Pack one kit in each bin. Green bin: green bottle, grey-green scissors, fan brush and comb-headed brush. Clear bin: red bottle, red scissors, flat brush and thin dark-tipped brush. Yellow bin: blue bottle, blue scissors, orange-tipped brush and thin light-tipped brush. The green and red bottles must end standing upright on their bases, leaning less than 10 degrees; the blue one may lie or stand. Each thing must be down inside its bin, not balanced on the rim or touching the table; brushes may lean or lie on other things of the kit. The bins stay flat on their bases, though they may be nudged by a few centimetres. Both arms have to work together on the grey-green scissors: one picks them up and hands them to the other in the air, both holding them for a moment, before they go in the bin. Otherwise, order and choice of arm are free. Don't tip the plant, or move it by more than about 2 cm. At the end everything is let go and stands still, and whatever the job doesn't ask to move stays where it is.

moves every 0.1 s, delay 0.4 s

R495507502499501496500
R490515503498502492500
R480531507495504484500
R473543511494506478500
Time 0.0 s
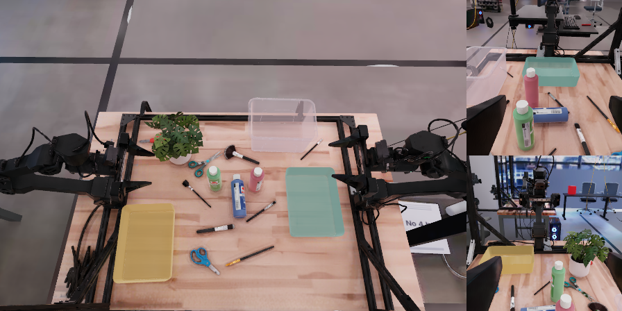C565 R562665324400503503503494600080 L444681326596527502501502400080

R468552513493507473500
R466553512493507472500
R465555513494508472500
R465554513495509472500
R466552513495509473500
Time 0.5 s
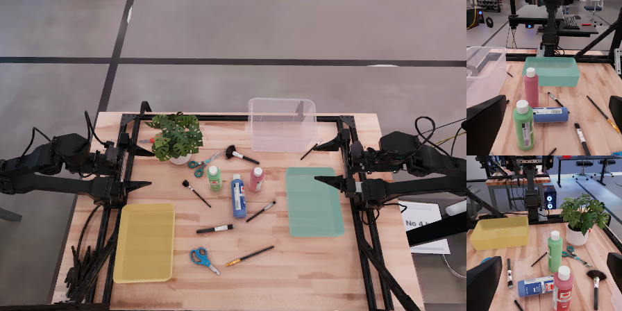C565 R552682328406533509509500600080 L444681326596527502501502400080

R468550512495508474500
R478536509497506482500
R486522505499504489500
R494509502500501496500
R498503501
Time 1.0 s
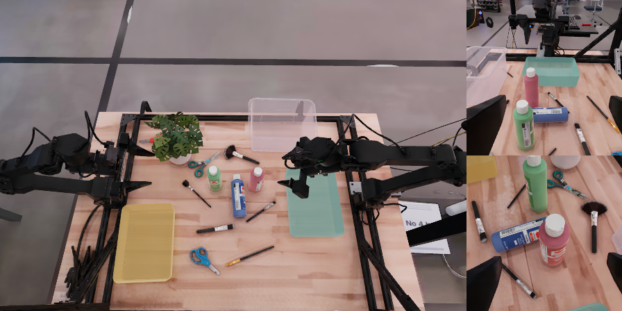C565 R534710334436575515525502597080 L444681326596527502501502400080

hold
hold
hold
R498502500
R496504501
